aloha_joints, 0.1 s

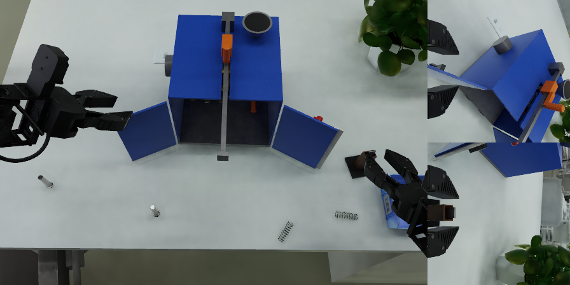R joints 21 -45 -17 -121 -49 33 0, 517 -369 106, 87 17 -46, 20 -98 0, 42. L joints -68 64 -46 -105 69 66 -18, 561 216 247, 50 -47 -72, -69 -72 -1, 47. Camera 159 4 871, 46 2 -89, 1 -100 -1
[-1.193, 1.116, -0.809, -1.840, 1.213, 1.158, -0.313, 0.44, 0.375, -0.778, -0.299, -2.120, -0.848, 0.582, -0.006, 0.39]

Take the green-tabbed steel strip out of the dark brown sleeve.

[-1.136, 1.070, -0.757, -1.867, 1.313, 1.109, -0.141, 0.45, 0.309, -0.780, -0.240, -2.071, -0.832, 0.575, -0.008, 0.39]
